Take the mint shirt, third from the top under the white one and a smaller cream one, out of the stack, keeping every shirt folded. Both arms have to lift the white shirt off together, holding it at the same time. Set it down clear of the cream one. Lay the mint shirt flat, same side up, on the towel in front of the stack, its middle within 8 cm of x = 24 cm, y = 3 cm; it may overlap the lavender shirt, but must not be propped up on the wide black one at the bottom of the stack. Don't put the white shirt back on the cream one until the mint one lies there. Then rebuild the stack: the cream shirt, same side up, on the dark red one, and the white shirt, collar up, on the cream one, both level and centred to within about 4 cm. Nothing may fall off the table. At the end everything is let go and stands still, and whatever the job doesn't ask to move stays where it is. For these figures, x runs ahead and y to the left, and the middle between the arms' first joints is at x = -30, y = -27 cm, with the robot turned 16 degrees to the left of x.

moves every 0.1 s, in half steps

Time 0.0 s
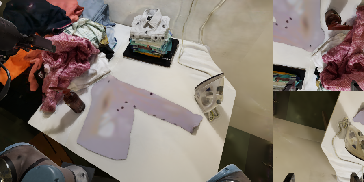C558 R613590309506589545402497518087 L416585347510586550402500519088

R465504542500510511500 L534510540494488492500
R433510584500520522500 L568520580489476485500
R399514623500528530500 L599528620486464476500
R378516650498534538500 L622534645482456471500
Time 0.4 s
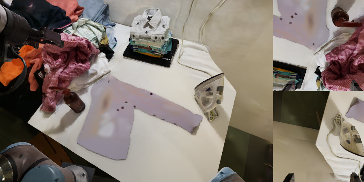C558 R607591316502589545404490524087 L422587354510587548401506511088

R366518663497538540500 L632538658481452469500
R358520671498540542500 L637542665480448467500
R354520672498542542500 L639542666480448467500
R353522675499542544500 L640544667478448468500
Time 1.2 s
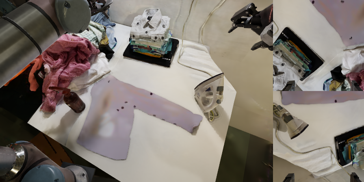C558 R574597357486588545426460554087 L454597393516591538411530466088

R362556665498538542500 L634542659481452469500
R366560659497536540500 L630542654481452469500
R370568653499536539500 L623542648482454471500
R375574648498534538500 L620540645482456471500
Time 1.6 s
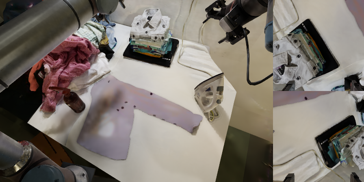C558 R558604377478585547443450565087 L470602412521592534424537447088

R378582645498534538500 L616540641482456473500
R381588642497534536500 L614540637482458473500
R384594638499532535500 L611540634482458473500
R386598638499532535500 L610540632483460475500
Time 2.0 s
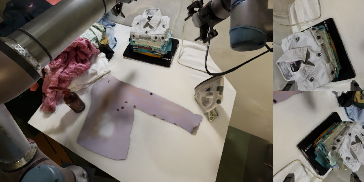C558 R544615394473582550461443572087 L484607429525591532439540432088

R387602635499532535500 L608540631483460475500
R389602634499532535500 L608540631483460475500
R414580602500524526500 L581532598488470481500
R440554570499516518500 L555522566490478487500
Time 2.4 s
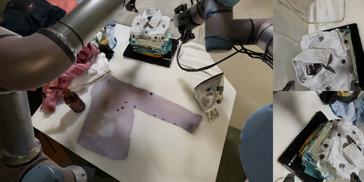C558 R532626409469578554478439576087 L496611443529591530454541421088

R464532539500508511500 L530514537494488492500
R482516518500504504500 L516508519497494497500
R490506508 L508504510
R495502504 L504502505
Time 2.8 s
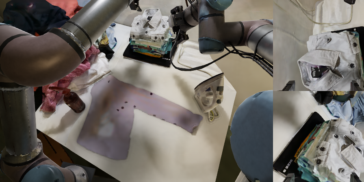C558 R529629412468577554482439577087 L499612447530591529458540419088

hold
hold
hold
hold
hold
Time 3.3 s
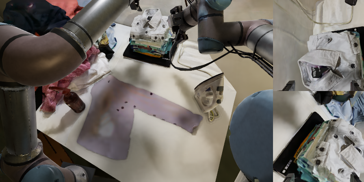C558 R529629413468577554482439577087 L499613447530591529459540418088

R491520515 L505524507502500499460
R480542530 L511548515502498499460
R470562543 L518570523502498499460
R463576552 L523590530
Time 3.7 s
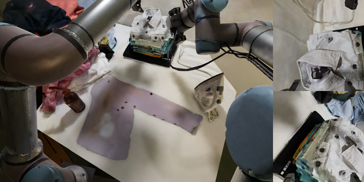C558 R527633415468578554482439577087 L500617448530590530459541418065

R464576554500498500500 L523590530500498500471
R465574551 L523588530500498500485
R471562544 L519574525
R476554536 L517562521
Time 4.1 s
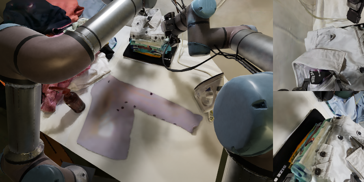C558 R523641422467578554481439577087 L503627452530590530459541418043

R480546530 L516554517
R481540527 L515548515
R487530521 L511536511
R491520515 L507524508
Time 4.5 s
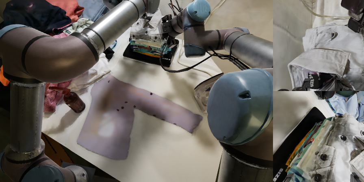C558 R521646425467578554481439577087 L505632454530590530460541418043

R495512509 L504514505
R497506503 L502508504
L501504502
hold
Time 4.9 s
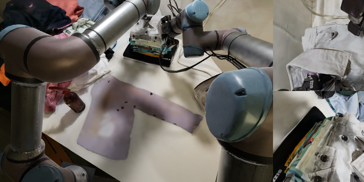C558 R520648426467578554481439577087 L505634454530591530460541418043

hold
hold
hold
hold
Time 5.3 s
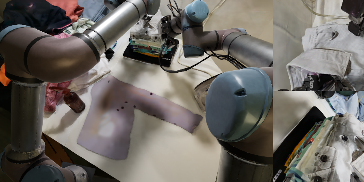C558 R520648426467578554481439577087 L505634454530590530460541418043

hold
hold
hold
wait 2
R501500502500500500460 L500500500500500500460
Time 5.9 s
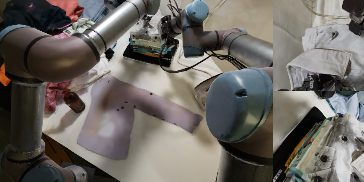C558 R520647425467577554481439577087 L505634454530590530460541418043

R501500502500500500460 L500500500500500500460
R501500502500500500460 L500500500500500500460
hold
R501500502500500500460 L500500500500500500473
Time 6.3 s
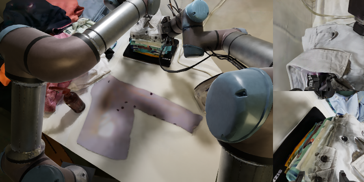C558 R520647425467577554481439577052 L505634454530590530460541418013

R502500499500500500460 L500500500500500500487
R502502499500500500460 L500500500500500500488
R500502500500500500460 L500500500500500500488
R500502500500500500463 L498500501500500500488
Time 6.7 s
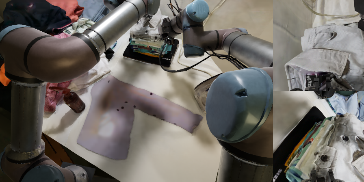C558 R520647426467577554481439577016 L505634454530590531460541418012

R499502498500500500478
R497502499500500500489 L504500498
R497502499500500500489 L504500498
R497502499500500500489 L504500498
L504500498
R497474499 L503474497
R497448499 L503446497
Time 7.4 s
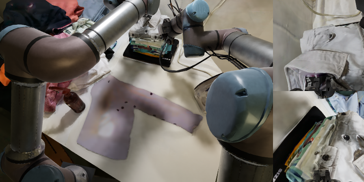C558 R521647426467578554481439577011 L505633454530590530460541418012

R497426486 L502424484
R496404474 L502408473
R492410432502504499490 L502410432500506500490
R487418395502508499490 L501418398500508500490
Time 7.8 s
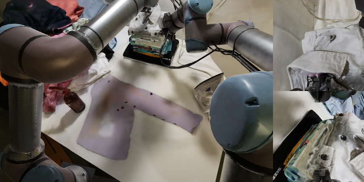C558 R521638422468578554482439577011 L504624451530590530459541418012

R483432353500510500490 L503432358500512500490
R480442324501512502490 L500444331500514500490
R479456307501514502490 L499456312500514500490
R477466296501514502490 L499468302500516500490
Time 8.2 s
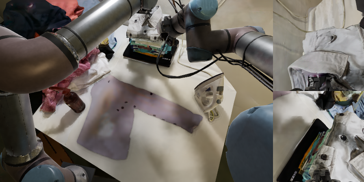C558 R519631403470578555486439578011 L504617433531591529455541420012

R476486287502516499490 L499488293500516500490
R476500283502516499490 L499502286500518500490
R476518278502518499490 L498522285499518498490
R476532278502518499490 L498536285499518498490
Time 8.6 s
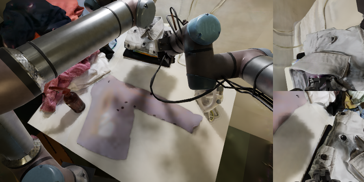C558 R516630378475578557491439579011 L504616408533591526450541424012

R476544278501518502490 L498548285499518498490
R476550278501518502490 L498554285500518500490
R477554280501518502490 L498558285500520500490
R477556280503518501490 L496560285500520500490
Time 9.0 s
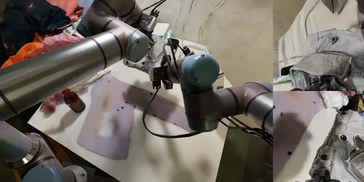C558 R513636351479578559497439579010 L504622383535591524444541428012

R477564285502518499490 L495566288500520500490
R477570287502518499490 L496574290500518500490
R479582301502518499490 L497584302500518500490
R482590313503516501490 L495594314500516500490
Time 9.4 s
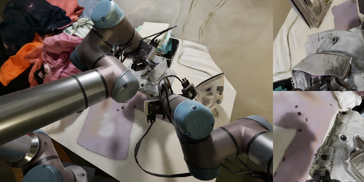C558 R510645326484578560502439579010 L504631358537591521439541432012

R484602329503514501490 L496606331500514500490
R485610342503514501490 L496616344499514498490
R486618355501512502490 L497624354499512498490
R487626363501512502490 L498630363499512498490
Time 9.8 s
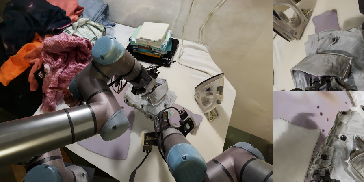C558 R508658306487578562507439579010 L504644339538590519435541436012

R490620381501510502490 L496624380500510500490
R492612395500508500490 L496616396500508500490
R494594422502506499490 L496598422500506500490
R497580445 L499586444
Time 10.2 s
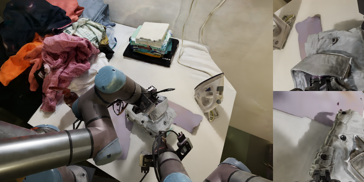C558 R507672294489578562510439578010 L503658326539590518433541438012

R499570466 L498574464
R498566479 L500568478
R500548489 L499550487
R500532494 L500534494
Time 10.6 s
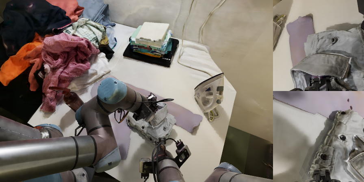C558 R507680291490577562510438578010 L503666323539590518433541439012

R500516496 L500520496
R499508498 L501510497
L501504497
hold
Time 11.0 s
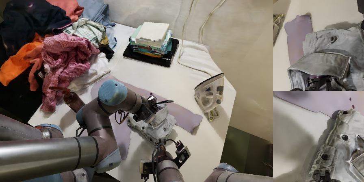C558 R507682290490577562510438578010 L503668323539590518433541439012

hold
hold
hold
R499496498501500502522 L499498498500502500521
R500494496501500502522 L499496498500502500521
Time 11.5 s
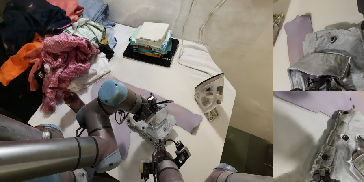C558 R507682290490577562510438578010 L503668323539590518433541439012

R500492494501500502522 L499492498500502500521
R501488491501500502522 L499488498500500500521
R504472477500500500514 L500464500500500500510
R506456461 L503442501
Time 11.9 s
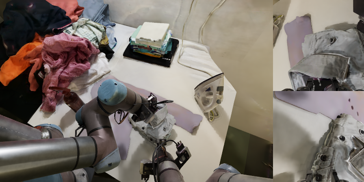C558 R507680289489577563511438578032 L503666323539590517432541439033

R509428453 L497410510502498499500
R511406448 L495384519
R511388491501502502500 L479378558510488498500
R512376534503504501500 L463378595514482498500
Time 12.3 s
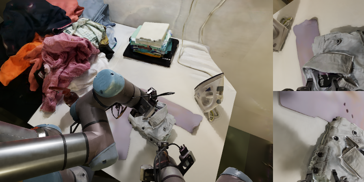C558 R508670285490577563511438578032 L502655325539590519433542438033

R510370587505506502500 L447388634522474495500
R508366626505508502500 L435398663526468496500
R512370655505508502500 L429408676528464495500
R515376673507508501500 L425416682528464495500
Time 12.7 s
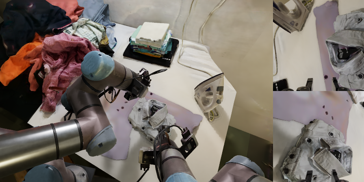C558 R509655298491576564513437576032 L495642343537587532442549435033

R521390688507508501500 L428428677526464496500
R529404698507508501500 L432438671526466496500
R537422705507510501500 L436450660524468496500
R543438709507510501500 L438458651524470496500
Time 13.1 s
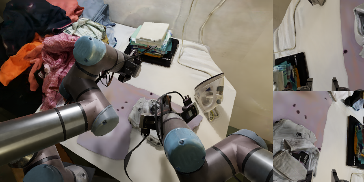C558 R511643321493574567517435574032 L487635363533582546452557433033

R546450712507510501500 L442466643523472497500
R549458714507510501500 L444472638523474497500
R549464715507510501500 L446474632521474498500
R548466718507510501500 L447476630521474498500
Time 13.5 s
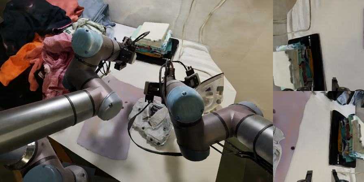C558 R517637347495572569520433571032 L481631380528577557461563434033

R539474717507510501500 L450480622520476496500
R529478717507510501500 L454482614518478497500
R509490712507508501500 L460486598516480498500
R494498708507508501500 L466490585514484498500
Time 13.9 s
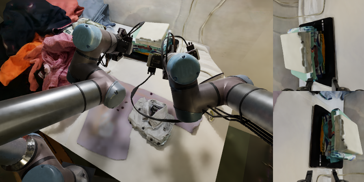C558 R520634373498570571523431568032 L475630393523572565468569435033

R474508701507508501500 L472494570512486497500
R459516696507508501500 L476496557510488498500
R449522692505510502500 L481498549508490499500
R441526688505510502500 L483500544506492500500
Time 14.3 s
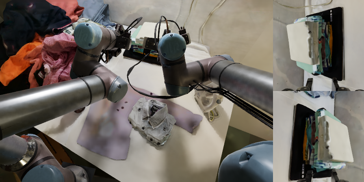C558 R517635397500568573526429566032 L472629401520569569471572436033

R450522642504508500500 L487500531504494500500
R463516595 L491500521
R478510552 L495500513
R486506525 L497498508
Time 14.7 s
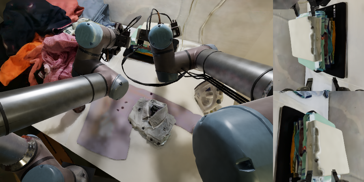C558 R512637411502567574528428564032 L471630403519569570473572437033

R493504509 L500498504
R494502502
R497502499
R500500496
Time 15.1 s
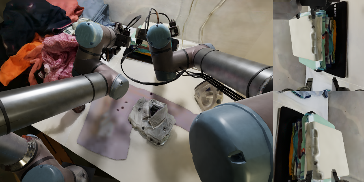C558 R511638412502567575528428564032 L471629404519568571473573437033

R502500495
R502500495
R502500495
R501496497
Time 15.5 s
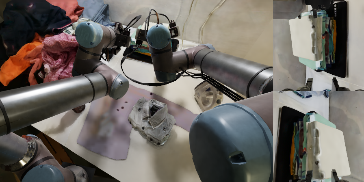C558 R511638412502567574528428564032 L471629404519568571473573437033

R502494499
R501496502
hold
hold
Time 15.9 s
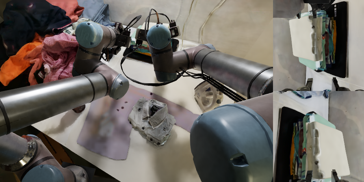C558 R511638412502567575528428564032 L471629404519568571473573437033

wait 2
R500518522
R501538540
R501558560
R501570571
